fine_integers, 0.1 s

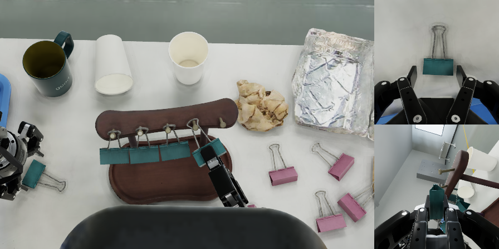R 348 -44 200, 88 47 1, 13 -22 -97, 21. L 367 294 22, 6 -11 -99, -93 36 -10, 68. Camera 48 -13 1149, 35 1 -94, 2 -100 0
34837,-4363,20034,-15218,6635,-10334,2125,36734,29414,2195,17592,-25806,1943,6773

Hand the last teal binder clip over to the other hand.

34629,-4658,19943,-15248,6590,-10361,0,36587,29537,1985,17600,-25772,1926,6800
